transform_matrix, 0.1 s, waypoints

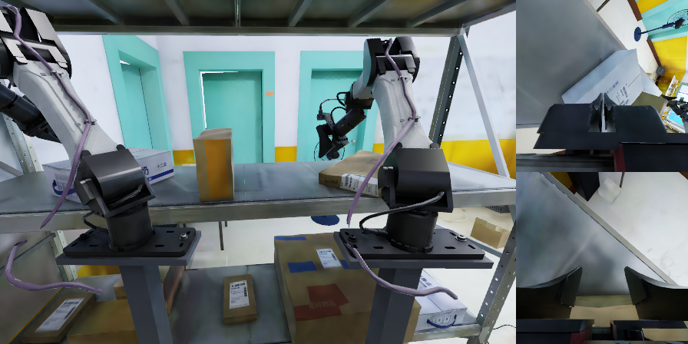R 545 -247 52, 46 55 -70, 73 -68 -5, 87. L 312 604 144, 70 -12 -70, 47 -66 59, 2. Camera -308 3 241, 95 3 -30, 3 -100 -1
right matrix: 0.504 0.733 0.456 0.545 0.490 -0.678 0.548 -0.247 0.711 -0.053 -0.701 0.052; gripper: 0.087
left matrix: 0.533 0.473 0.702 0.312 0.743 -0.658 -0.122 0.604 0.404 0.586 -0.702 0.144; gripper: 0.002

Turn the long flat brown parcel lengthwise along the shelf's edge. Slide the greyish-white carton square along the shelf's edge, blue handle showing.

right matrix: 0.506 0.728 0.462 0.545 0.488 -0.684 0.542 -0.247 0.711 -0.048 -0.702 0.052
left matrix: 0.509 0.461 0.726 0.314 0.738 -0.668 -0.093 0.627 0.443 0.584 -0.681 0.139
